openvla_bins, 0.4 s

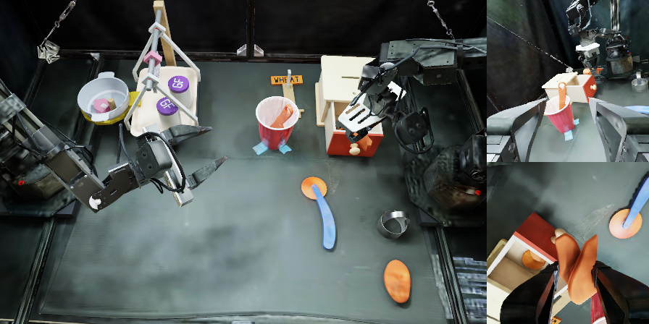R 247 -59 824, 3 52 85, -78 54 -30, 30. L -55 -31 705, 87 -40 29, 46 88 -15, 54. Camera 812, 0 -52 -85

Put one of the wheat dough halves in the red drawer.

134 96 142 137 133 152 0 128 128 128 128 128 128 222
